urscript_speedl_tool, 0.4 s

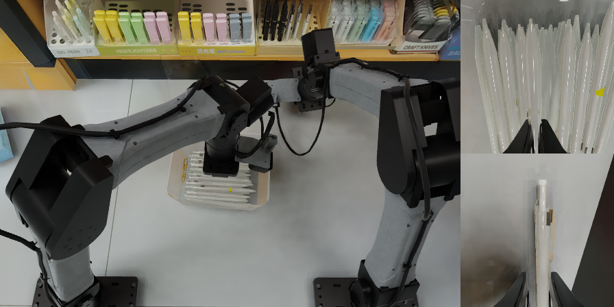R 178 708 476, -8 89 44, -17 -45 88, 17. L -12 658 259, -1 100 0, -7 0 -100, 7. Camera 727, 1 92 40, 100 -1 0

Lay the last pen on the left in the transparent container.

speedl(in_tool([0.000, 0.000, 0.003, 0.00, 0.00, 0.00]), a=5) # right
rq_move(211) # right
speedl(in_tool([0.000, -0.001, -0.001, 0.00, 0.00, 0.00]), a=5) # left
rq_move(255) # left
